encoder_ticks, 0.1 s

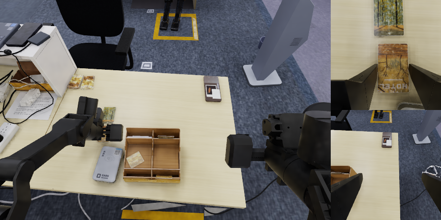R joints 1 70 74 -44 1 0, 355 -250 304, 76 -1 -65, 0 -100 1, 86. L joints -5 126 87 -26 -2 -4, 505 213 29, 43 0 -90, -1 -100 0, 43. Camera 156 -41 696, 57 1 -82, 2 -100 0
2054,2846,2889,1546,2059,2050,86,1995,3478,3038,1755,2027,2006,43

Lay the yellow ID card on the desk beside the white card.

2054,2846,2889,1546,2059,2050,86,1996,3488,3046,1757,2025,2003,38
